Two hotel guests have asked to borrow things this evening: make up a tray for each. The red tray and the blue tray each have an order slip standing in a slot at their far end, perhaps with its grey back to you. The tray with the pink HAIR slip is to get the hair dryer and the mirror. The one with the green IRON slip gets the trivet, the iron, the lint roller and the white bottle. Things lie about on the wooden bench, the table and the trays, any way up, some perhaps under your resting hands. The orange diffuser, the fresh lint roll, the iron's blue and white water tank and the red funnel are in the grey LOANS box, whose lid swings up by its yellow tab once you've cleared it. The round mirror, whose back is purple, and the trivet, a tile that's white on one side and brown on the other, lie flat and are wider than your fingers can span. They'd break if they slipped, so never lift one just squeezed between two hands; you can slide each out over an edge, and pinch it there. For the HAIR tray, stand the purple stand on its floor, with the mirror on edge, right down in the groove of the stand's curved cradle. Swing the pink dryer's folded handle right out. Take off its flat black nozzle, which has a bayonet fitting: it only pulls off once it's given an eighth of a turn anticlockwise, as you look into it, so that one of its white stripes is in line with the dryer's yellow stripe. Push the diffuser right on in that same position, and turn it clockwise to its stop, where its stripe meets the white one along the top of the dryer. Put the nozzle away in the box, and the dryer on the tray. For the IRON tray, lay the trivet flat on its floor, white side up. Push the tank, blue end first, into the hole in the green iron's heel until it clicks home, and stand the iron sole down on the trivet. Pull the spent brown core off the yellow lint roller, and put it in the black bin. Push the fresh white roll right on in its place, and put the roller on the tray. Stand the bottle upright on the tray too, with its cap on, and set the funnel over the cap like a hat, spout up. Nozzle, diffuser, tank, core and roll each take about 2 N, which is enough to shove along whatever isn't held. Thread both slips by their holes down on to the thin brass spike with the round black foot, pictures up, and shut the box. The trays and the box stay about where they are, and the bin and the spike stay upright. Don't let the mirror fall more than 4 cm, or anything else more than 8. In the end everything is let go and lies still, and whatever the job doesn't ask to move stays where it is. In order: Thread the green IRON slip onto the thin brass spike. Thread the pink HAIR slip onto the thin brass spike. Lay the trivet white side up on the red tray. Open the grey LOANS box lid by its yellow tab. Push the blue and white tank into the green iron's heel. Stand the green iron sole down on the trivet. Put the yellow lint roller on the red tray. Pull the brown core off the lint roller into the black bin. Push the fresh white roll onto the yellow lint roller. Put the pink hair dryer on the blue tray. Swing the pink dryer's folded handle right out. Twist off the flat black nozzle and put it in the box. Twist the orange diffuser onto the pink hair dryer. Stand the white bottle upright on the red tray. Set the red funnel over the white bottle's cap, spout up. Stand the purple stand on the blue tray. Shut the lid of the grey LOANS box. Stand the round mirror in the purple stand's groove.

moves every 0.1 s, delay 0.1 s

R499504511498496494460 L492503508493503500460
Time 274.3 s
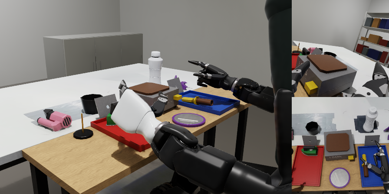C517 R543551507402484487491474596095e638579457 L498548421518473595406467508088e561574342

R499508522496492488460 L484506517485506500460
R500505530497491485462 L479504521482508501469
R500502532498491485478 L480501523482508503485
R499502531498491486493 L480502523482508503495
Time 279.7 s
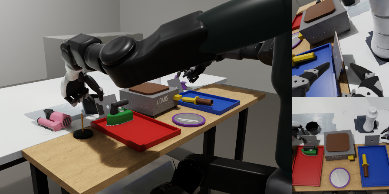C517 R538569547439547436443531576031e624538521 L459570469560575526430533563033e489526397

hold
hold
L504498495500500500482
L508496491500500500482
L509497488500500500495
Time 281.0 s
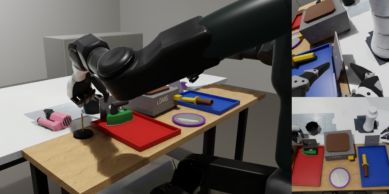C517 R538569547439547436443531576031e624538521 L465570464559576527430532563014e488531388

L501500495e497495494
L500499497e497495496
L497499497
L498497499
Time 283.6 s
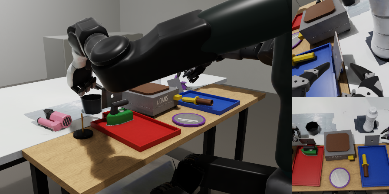C517 R538569547439547436443531576031e624538521 L467558461560575526430534563002e485525385

L501498501e497493498
Le498494497
L501502499e498494497
L499501492503498506500
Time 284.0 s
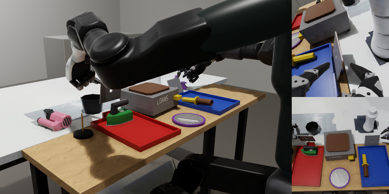C517 R538569547439547436443531576031e624538521 L467556462560575527430533564002e486525385

L493501484505495514500e521551494
L504503485510495510500
L507511483508496511500
L503509481507495513500
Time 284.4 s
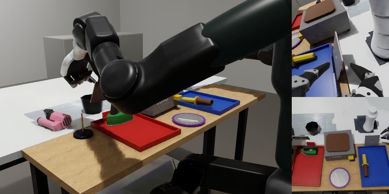C517 R538569547439547436443531576031e624538521 L462554456541584535421513560002e491538382

L502508480507495514500
L502508481507495514500
L500508481507495514500
L500508481507495514500
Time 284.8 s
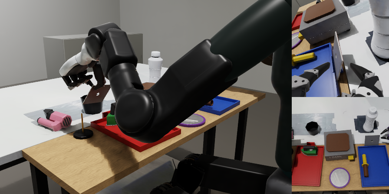C517 R538569547439547436443531576031e624538521 L461554448518587546416489553002e499550374

L500508480506495515500e532532486
L501508480506495514500e537534491
L503509484508496513500
L502509483507495514500
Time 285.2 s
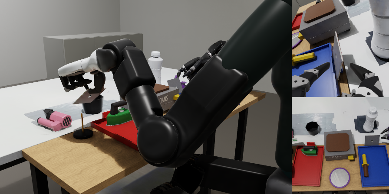C517 R538569547439547436443531576031e624538521 L458555441493583555417465543002e510561369

L501510481506495514500e541526491
L501510482506495514500e544526497
L502510485507495513500
L504510491504498506500
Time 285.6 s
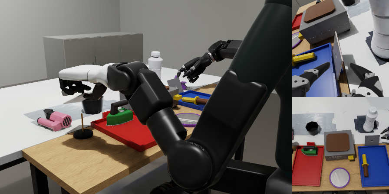C517 R538569547439547436443531576031e624538521 L456555433469573561425442531002e524570365

L504512493502499503500e523510502
L501510494502499505500e521510505
L501511496503499503500
L502510498
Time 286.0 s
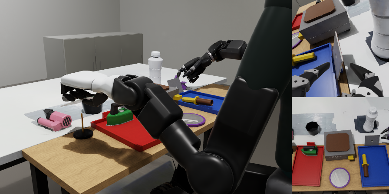C517 R538569547439547436443531576031e624538521 L456558430461568562429435527002e532574365

L502508500
L502507502
L502509502
L502509502
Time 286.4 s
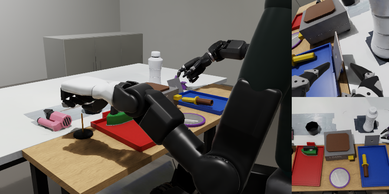C517 R538569547439547436443531576031e624538521 L456561429460568562429434526002e535575364

L503507502e507503503
L503504503e506503504
L502502503
L502500503
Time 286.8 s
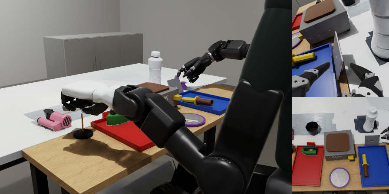C517 R538569547439547436443531576031e624538521 L456563429461568562429435526002e536575365

L502500503
L502500503
L502499502
hold
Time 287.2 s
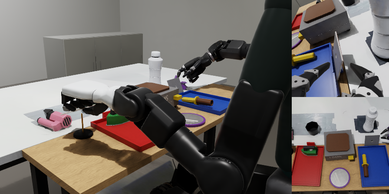C517 R538569547439547436443531576031e624538521 L456563429460568562429435526002e536575365

hold
L501505501
L500509501
L500512500
L501511500
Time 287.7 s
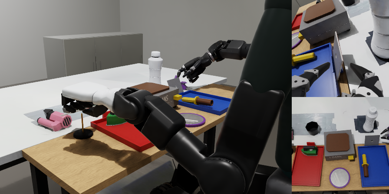C517 R538569547439547436443531576031e624538521 L456565429460567563430434526002e537576365

L501509500
L501508501
L501509500
L501511500
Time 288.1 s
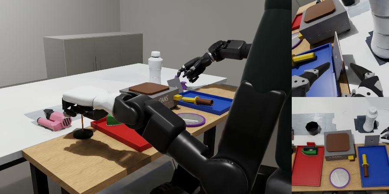C517 R538569547439547436443531576031e624538521 L456567430460567563430434526002e538576365

L500507499
L500503499
hold
hold
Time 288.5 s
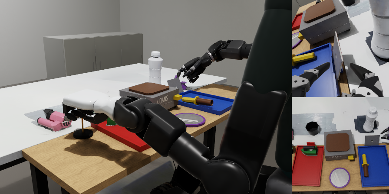C517 R538569547439547436443531576031e624538521 L456569430461567563429434526002e539576365

L500506499
L500511499
L500514499
L500513499
L500511500
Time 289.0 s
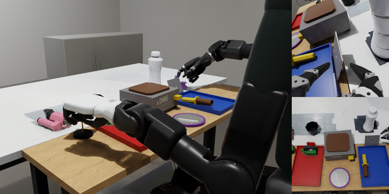C517 R538569547439547436443531576031e624538521 L456573429461567563429434526002e540576364

L500510500
L501509500
L501508499
L500507500
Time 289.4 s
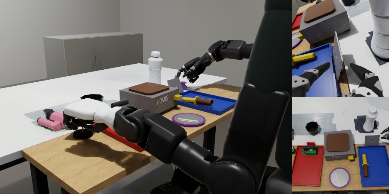C517 R538569547439547436443531576031e624538521 L456576429461567563429434526002e541577364

L500504500
hold
hold
hold
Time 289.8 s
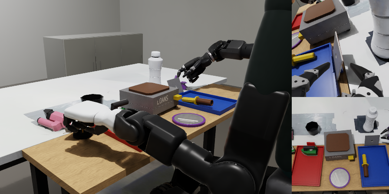C517 R538569547439547436443531576031e624538521 L456577429461567563429434526002e542577364

L500501500500500501520
L500501500500500501520
L500501500500500500511
hold
hold
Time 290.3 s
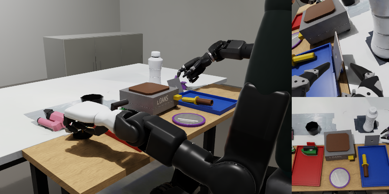C517 R538569547439547436443531576031e624538521 L456577429460567563430434526014e542577364

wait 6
R497503498499500499500
R495505496
R494505494
R493504494499500499500
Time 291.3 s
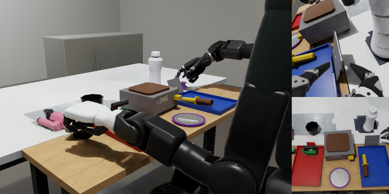C517 R537569547439547436443531576031e624538521 L456577429460567563430434526014e542577364

R494505494
R494505494
R494505493
R496505494
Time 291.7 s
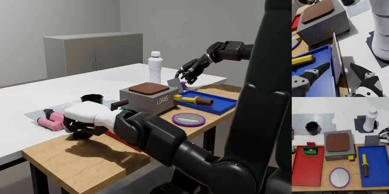C517 R535570546439547436444532576031e622539520 L456577429460567563430434526015e542577364

R498503496
R499503498
R499502499
R500503499
R500503499
R500502499
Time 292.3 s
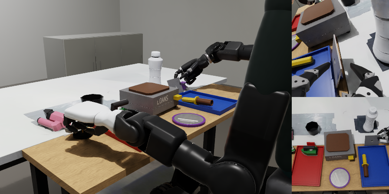C517 R534571545440547436443532576031e622539520 L456577429460567563430434526015e542577364

hold
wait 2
R500501500500500500470
R500501500500500500470
hold
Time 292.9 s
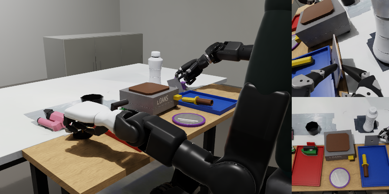C517 R534571545440547436444532576003e622539520 L456577429460567563430434526015e542577364

hold
hold
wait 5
R498494501 L505488493500500500516
R496488503 L510477486500500500516
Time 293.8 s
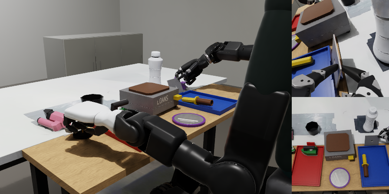C517 R534571544440547436444532576001e622539520 L457577429461567563430434526018e542577364

R496484502 L516474494502505497509
R496480501 L519476503503509493500
R496476495502499504500 L519479512503512492500
R498474491503499507500 L519479516505514492500
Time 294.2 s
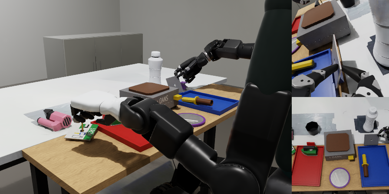C517 R533567544440547435444532576001e622539520 L465569430473567569427439531028e541576361

R499473484505499510500 L518481519505514492500
R502476478505499511500 L516481520504513492500
R504486483503498507500 L509486513503509496500
R503488481503498508500e518508497 L508487512503508496500
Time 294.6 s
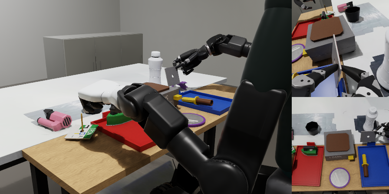C517 R531556537436544437438519577001e627542519 L473563437495564577426446540028e536575361

R501481477505499512500e520510495 L513488515503510493500
R503483476505498510500 L511488515503509495500
R503485473505498510500 L511487516504510495500
R501483470506498513500 L514488518504512492500
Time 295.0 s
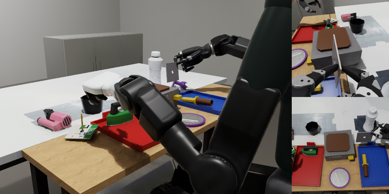C517 R530550529430539439436505577001e632546517 L478558443511559580427450547028e532573363

R501487473504497511500 L511489515502509494500
R500490471504497511500 L511488516502509494500
R498487469506498514500e509513489 L516487519504512492500
R499490473504498511500e508508493 L511489515503509495500
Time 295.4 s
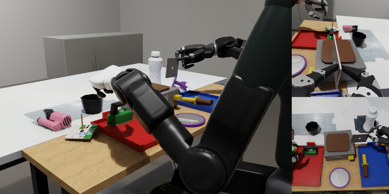C517 R530543519425531441435487575001e635552513 L484554450529552580430454555028e528572367

R501493472504497510500 L511489516503510494500
R499490468507497514500 L516487519504513492500
R499493473504497510500 L511490515503509495500
R499500471503497510500 L512489516503509494500
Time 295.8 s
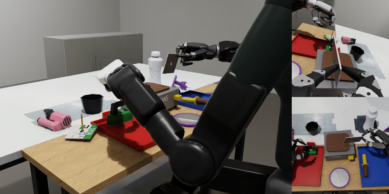C517 R529539508423524441437470571001e637556508 L489550456546544578434458562028e524570372

R498501467507498515500 L518487520504513491500
R499503474503498510500 L513490516503510495500
R500505486498498503500 L513489518504510495500
R500500497 L519486521505513491500
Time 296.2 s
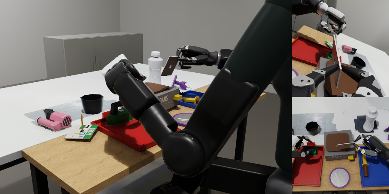C517 R528540498422516440440457567001e636562502 L494546462560535572439460569028e521569378

R500498501 L521485524505514491500
R501498501 L518486521504513493500
R501498501 L514489517503510494500
L508493511502506497500
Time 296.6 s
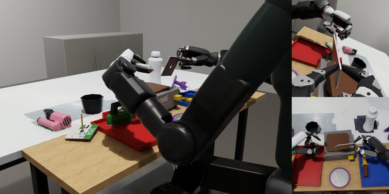C517 R528540497422516440440457567001e636562501 L501541470575522563447462576028e519567385

L508494509502505497500e495495506
L508494508502506497500e494495505
L507496508501505497500
L504495506501504498500
